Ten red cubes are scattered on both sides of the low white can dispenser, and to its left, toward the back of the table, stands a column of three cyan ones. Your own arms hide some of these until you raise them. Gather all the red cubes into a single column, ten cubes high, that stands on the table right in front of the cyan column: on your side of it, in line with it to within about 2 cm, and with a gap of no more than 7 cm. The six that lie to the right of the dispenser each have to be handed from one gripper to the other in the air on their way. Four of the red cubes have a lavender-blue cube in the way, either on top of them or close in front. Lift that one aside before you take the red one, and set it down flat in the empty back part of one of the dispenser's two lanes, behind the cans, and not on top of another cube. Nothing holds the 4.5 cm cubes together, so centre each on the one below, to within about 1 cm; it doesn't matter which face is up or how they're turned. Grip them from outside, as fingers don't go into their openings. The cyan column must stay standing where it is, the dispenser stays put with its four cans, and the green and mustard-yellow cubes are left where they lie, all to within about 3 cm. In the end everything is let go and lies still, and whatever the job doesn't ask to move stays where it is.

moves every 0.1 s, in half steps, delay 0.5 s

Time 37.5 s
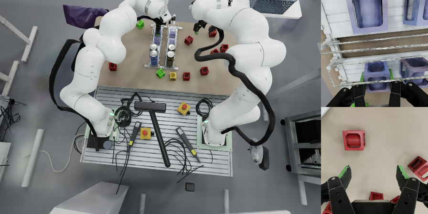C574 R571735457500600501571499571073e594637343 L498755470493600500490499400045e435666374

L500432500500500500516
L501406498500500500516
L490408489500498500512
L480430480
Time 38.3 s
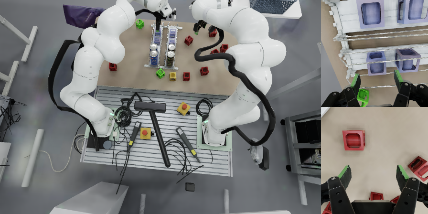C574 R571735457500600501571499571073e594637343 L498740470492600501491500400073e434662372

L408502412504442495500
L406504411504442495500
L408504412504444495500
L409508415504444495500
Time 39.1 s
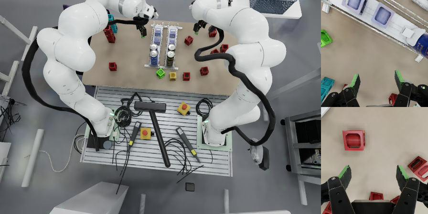C574 R571735457500600501571499571073e594637343 L466728442495600499551502414073e412632342

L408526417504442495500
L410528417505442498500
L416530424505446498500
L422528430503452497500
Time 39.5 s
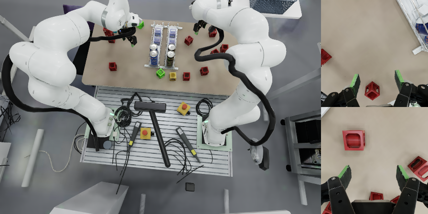C574 R571735457500600501571499571073e594637343 L447731424497600499582502443073e399626323

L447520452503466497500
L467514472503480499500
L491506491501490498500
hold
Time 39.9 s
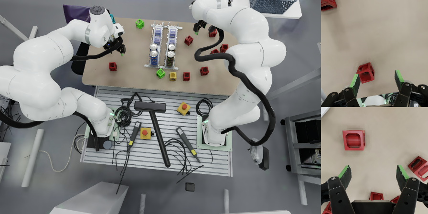C574 R571735457500600501571499571073e594637343 L428736406499600501599501484073e389627302

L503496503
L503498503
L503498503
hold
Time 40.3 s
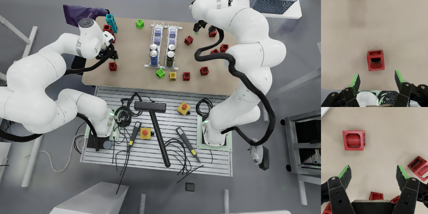C574 R571735457500600501571499571073e594637343 L418740397500600502600500506073e386631288

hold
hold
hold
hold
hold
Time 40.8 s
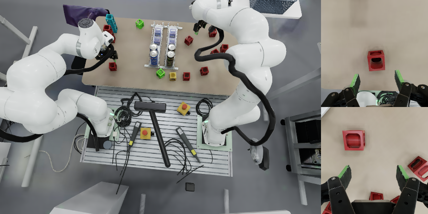C574 R571735457500600501571499571073e593637343 L417740397500600502600499507073e386630289

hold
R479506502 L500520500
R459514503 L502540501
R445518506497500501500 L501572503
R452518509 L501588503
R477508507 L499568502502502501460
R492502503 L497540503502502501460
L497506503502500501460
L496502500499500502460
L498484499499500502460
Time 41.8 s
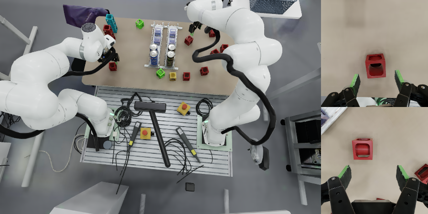C574 R563738457500600500571500571073e592638345 L418750397501600502600499507073e388629294

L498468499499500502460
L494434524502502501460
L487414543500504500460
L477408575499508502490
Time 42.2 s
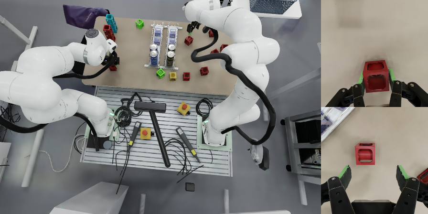C574 R561739458500600500571501571073e591639346 L418757398501600502600499506047e390627301

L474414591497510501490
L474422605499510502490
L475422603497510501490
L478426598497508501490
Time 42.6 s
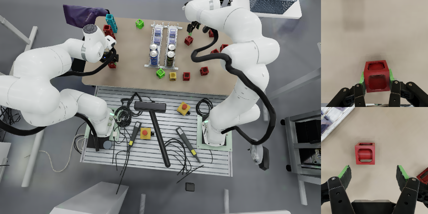C574 R561739458500600499571501571073e591639346 L418748401501600503600499505045e389628298

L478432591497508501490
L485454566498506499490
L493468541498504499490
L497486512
